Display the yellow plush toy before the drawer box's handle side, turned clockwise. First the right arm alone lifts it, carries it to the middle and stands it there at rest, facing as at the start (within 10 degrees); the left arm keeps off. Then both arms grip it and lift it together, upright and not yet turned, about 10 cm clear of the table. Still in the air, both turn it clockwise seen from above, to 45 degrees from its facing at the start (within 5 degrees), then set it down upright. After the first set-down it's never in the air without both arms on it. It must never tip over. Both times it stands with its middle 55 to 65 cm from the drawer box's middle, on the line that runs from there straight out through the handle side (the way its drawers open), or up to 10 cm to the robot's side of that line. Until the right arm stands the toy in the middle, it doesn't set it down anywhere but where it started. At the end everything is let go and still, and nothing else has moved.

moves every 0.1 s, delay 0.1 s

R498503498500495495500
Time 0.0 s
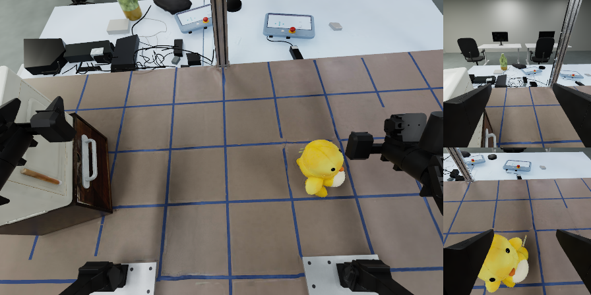C566 R596629316500563577600500501087 L405587317497519598600502503087

R496506496500489490500
R495508493500482483500
R494510491500478479500
R493512489500475477500
R493511488501474476500
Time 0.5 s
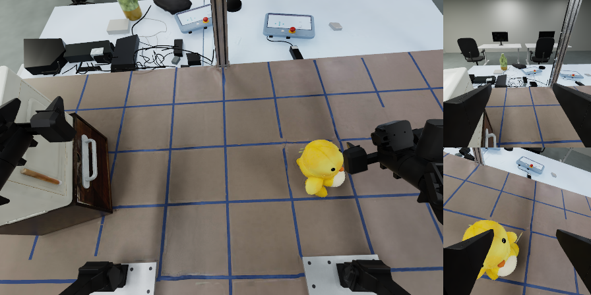C566 R593633313495565576593477527087 L405587317497519598600502503087

R493511487502474475493
R493513486502474475493
R494513486503473476495
R494512487503473476500
R494513487504473476494
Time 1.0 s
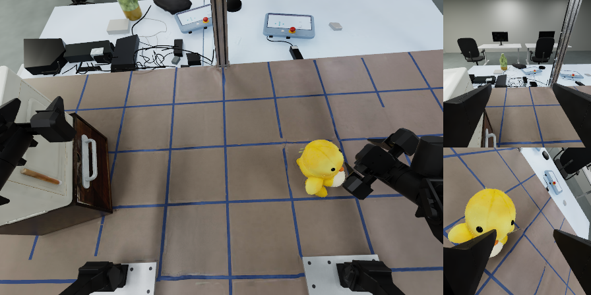C566 R589639306486568572555444563076 L405587317497519598600502503087

R494513487504473476500
R494515486505473477495
R493515486505472477500
R493515487506472477494
R494515487507472477500
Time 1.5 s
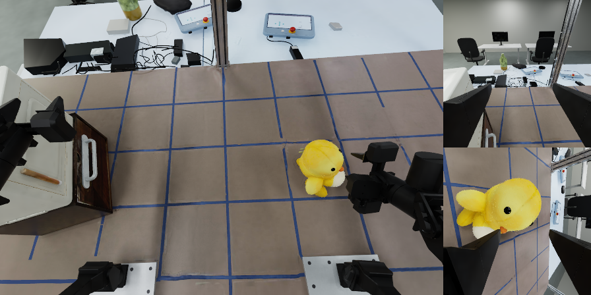C566 R585647299478570568495429571067 L405587317497519598600502503087

R493517487507472477494
R493518488507472478500
R493520489507472479500
R492521489508472479500
R491523490509471479500
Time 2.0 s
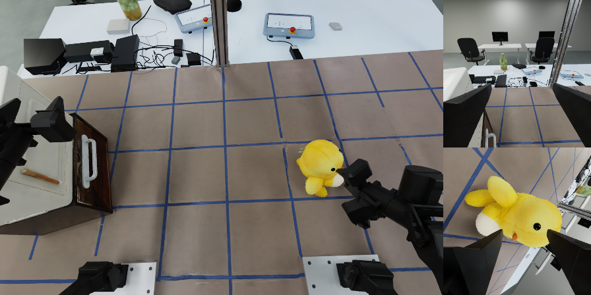C566 R581657292471572563439435546061 L405587317497519598600502503087

R491525491509471480500
R491527493508473483500
R490527494507476485500
R491525496504481489500
R492523497503485492500
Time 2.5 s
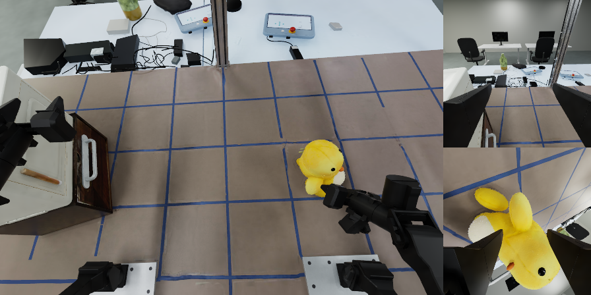C566 R577670287464574557411455502061 L405587317497519598600502503087

R496512499502493496500
R498504499
hold
hold
hold
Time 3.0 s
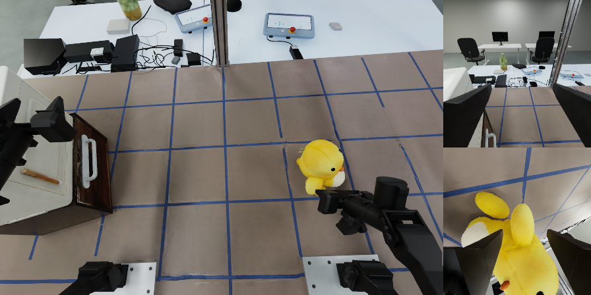C566 R575675286462575554409459493061 L405587317497519598600502503087

hold
R495512502501500501500
R490525504502501501500
R488527509
R488523515
R491516515
R492513511
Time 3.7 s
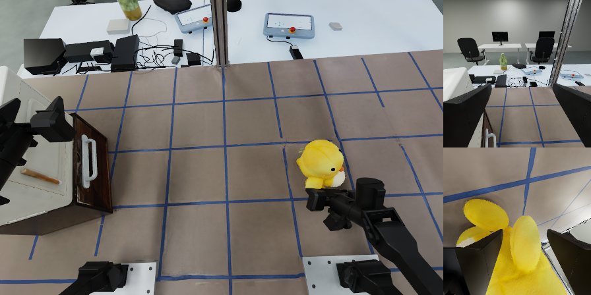C566 R571685290462574556409459493061 L405587317497519598600502503087

R496507505500500500460
R499503501500500500460
R501500500500500500460
R500499500500500500467
R500500500500500500468
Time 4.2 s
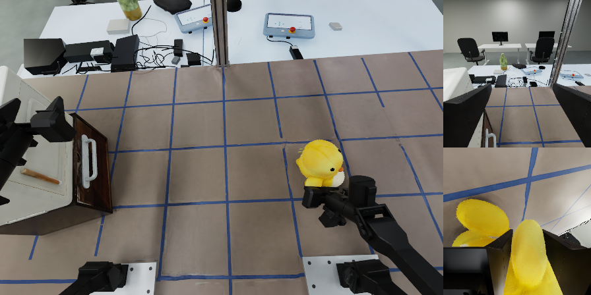C566 R570688292462574556409459493033 L405587317497519598600502503087

R500500500500500500468
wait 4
R500491500
R500482500
R500470500
R500462501
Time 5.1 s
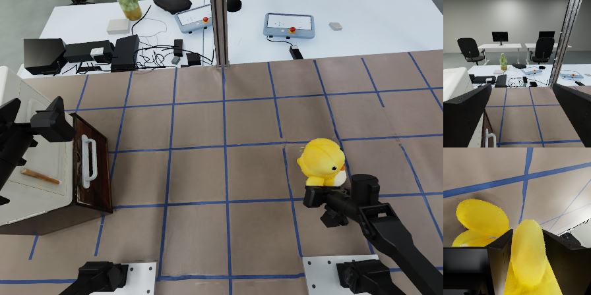C566 R570683292462574555409459493032 L405587317497519598600502503087

R500475501
R500491501
hold
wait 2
R489498502
R479497505
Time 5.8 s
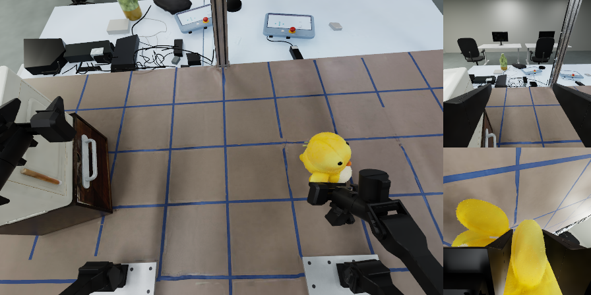C566 R569675292462574556409459493032 L405587317497519598600502503087

R464495509
R454493512
R443492513500501500490
R439492514
R437493515
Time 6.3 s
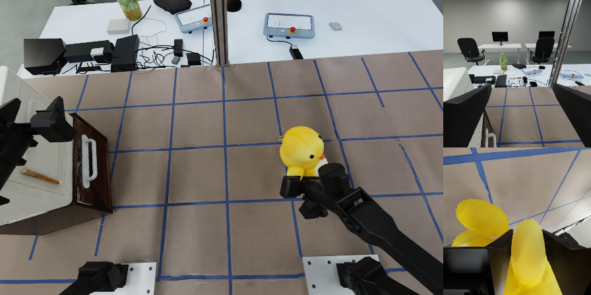C566 R548673297464575556408461493032 L405587317497519598600502503087

R437493516500501501490
R436494516
R436494516
R436495515500501500490
R436496515
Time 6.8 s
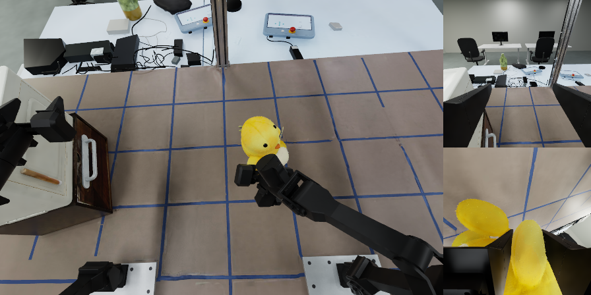C566 R516671306465575556408461494032 L405587317497519598600502503087

R436498515500502500490
R437500516
R437504515
R436507514500501501490
R446513513
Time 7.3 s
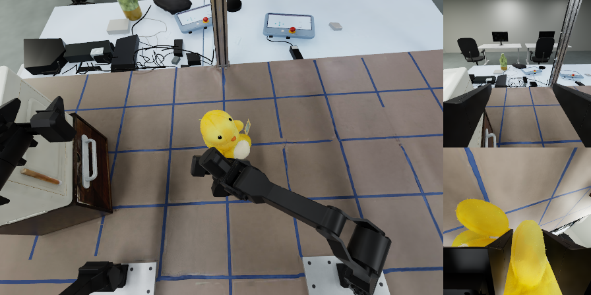C566 R484673314466575557408462495032 L405587317497519598600502503087

R454519511
R472523507
R485523504
R494518502
R498515500
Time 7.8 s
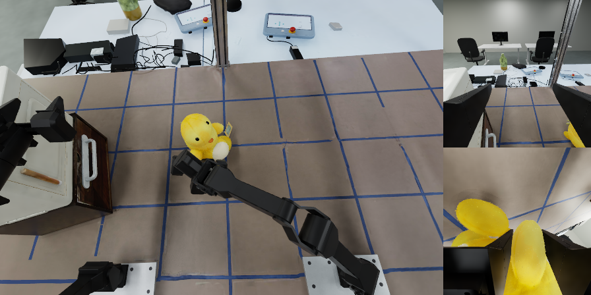C566 R468685318467575557408462496032 L405587317497519598600502503087

R500510500
R500507500
R499502500500500500530
R500501500500500500530
R500501499500500500528
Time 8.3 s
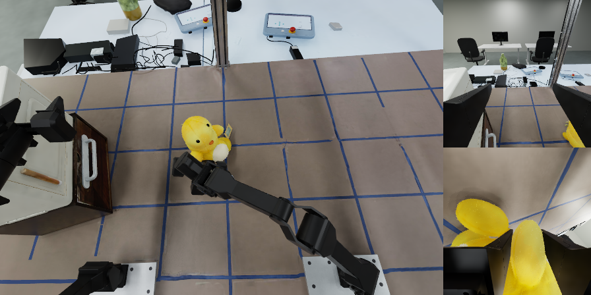C566 R467688318466574558408461496043 L405587317497519598600502503087

R501501499500500500507
hold
hold
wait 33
R503495495 L507509505498501499500
R507486490 L514519510495502498500
